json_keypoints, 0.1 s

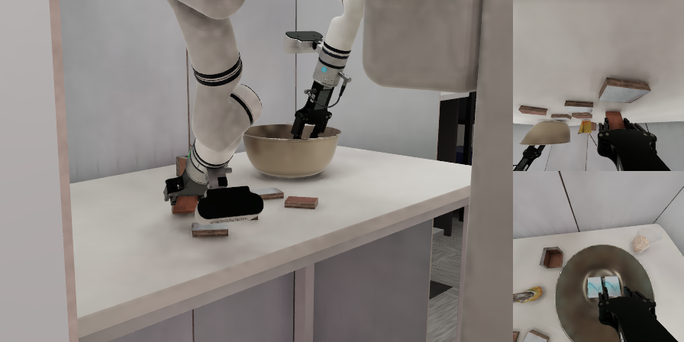R 457 -258 82, 40 -4 -91, -11 -99 0, 46. L 364 162 37, 75 -39 -54, 47 88 0, 43. Camera -524 913 326, 68 -70 -21, -72 -70 0
{"right": {"points": [408.6, -252.5, 191.6, 460.6, -224.8, 81.9, 453.6, -290.6, 82.0]}, "left": {"points": [274.5, 209.7, 101.7, 378.8, 190.3, 37.4, 349.5, 134.7, 37.3]}}

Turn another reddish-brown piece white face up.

{"right": {"points": [408.7, -252.6, 191.7, 460.6, -225.3, 82.0, 453.7, -290.2, 82.1]}, "left": {"points": [266.0, 216.3, 94.6, 368.2, 196.9, 27.3, 339.4, 142.5, 27.3]}}
